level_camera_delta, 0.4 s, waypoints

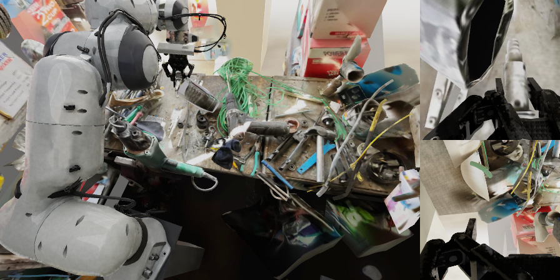R 431 307 162, 15 87 46, -94 -1 33, 88. L -241 669 658, -19 86 -47, -98 -19 5, 33. Camera 700, -13 87 48, 99 15 0

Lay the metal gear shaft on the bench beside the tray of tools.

L501510502500500500467
